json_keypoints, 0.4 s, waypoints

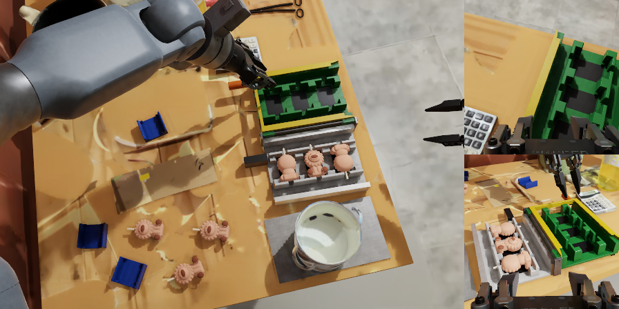R 494 -298 130, 14 83 -53, 99 -16 0, 55. L 619 -10 86, 20 -48 -85, -88 -47 5, 42. Camera 158 -8 868, 35 8 -93, 3 -100 -7
{"right": {"points": [476.8, -398.1, 194.0, 456.6, -291.8, 130.1, 530.7, -304.1, 130.2]}, "left": {"points": [595.0, 47.8, 188.5, 591.9, -24.7, 88.0, 646.9, 4.5, 84.6]}}

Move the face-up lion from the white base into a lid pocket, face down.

{"right": {"points": [476.8, -398.4, 193.8, 457.2, -292.1, 129.9, 530.1, -304.3, 130.1]}, "left": {"points": [543.8, -24.8, 179.3, 570.5, -115.7, 99.0, 612.8, -69.9, 86.4]}}
